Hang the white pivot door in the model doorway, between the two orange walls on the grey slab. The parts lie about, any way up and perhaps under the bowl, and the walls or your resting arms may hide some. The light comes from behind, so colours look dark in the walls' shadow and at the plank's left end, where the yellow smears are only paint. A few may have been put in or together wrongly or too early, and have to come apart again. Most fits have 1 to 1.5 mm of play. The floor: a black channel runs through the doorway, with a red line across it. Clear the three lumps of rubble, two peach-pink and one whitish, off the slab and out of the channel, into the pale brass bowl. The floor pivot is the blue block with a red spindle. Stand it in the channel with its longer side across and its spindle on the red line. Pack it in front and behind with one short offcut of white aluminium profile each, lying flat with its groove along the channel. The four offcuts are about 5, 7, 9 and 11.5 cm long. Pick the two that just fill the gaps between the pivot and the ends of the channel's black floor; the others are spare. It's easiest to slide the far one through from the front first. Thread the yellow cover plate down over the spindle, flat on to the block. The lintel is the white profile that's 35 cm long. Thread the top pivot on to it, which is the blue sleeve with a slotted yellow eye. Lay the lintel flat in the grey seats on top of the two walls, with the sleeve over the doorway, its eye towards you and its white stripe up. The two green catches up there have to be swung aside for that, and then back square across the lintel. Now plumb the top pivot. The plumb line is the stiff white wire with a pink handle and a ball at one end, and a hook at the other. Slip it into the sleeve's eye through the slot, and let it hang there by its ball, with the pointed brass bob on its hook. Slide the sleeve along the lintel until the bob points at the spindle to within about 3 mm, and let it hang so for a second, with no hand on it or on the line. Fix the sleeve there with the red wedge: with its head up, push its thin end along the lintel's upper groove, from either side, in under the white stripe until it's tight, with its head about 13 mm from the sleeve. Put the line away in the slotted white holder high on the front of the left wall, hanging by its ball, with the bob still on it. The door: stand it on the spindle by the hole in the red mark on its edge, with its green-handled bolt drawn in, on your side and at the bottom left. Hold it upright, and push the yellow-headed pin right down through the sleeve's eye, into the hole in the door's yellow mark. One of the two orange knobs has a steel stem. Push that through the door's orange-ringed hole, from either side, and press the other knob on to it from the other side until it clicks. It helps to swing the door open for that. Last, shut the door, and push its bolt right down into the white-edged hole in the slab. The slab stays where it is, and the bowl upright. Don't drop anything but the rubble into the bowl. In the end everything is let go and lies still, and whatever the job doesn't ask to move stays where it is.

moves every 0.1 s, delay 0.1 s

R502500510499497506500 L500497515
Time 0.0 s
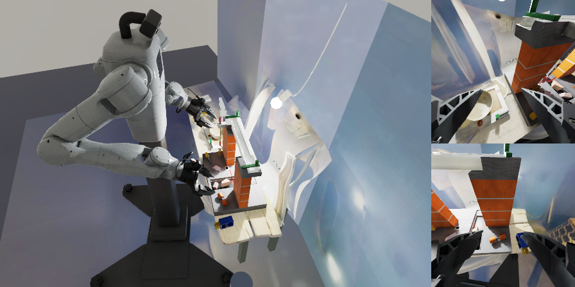C544 R498723419580559509512499401079e376651404 L499724520579559486484498401079e375651538

R504499520498494511500 L500494530500500501500
R510493526498492511500 L500491549501498506500
R510494527498492512500 L500489558501496510500
R511493527498492512500 L502487555502494512500
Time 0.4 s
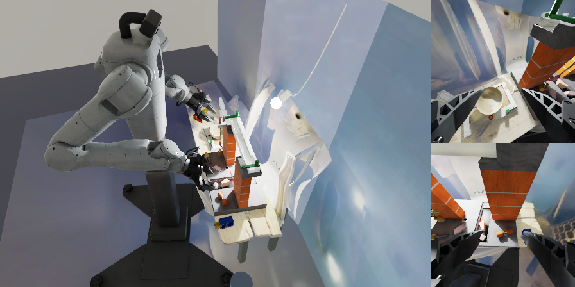C544 R498724427567573513520499402079e381656402 L499722533575565487486495401079e376650542

R511493526498492511500 L502489547502494514500
R511493519498494506500 L504489536502494514500
R509494512499496503500 L505490531502494514500
R504497508499497503500 L506491521501495511500
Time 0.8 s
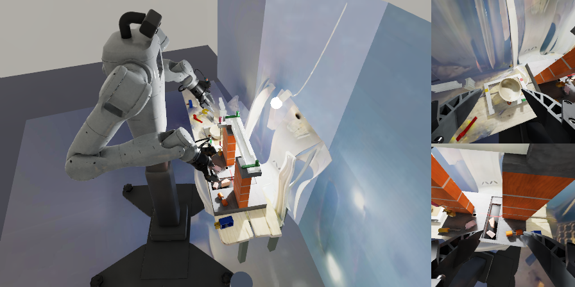C544 R500723435554583516529500404079e392666399 L497719551559581494497495400079e381653548

R504498507499498503500 L506492516501496507500
R502499504498498503500e532496452 L504495511500497506500e515486540
R502500500498497501500e521496470 L501497511501498507500e516476550
L498500512502499508500
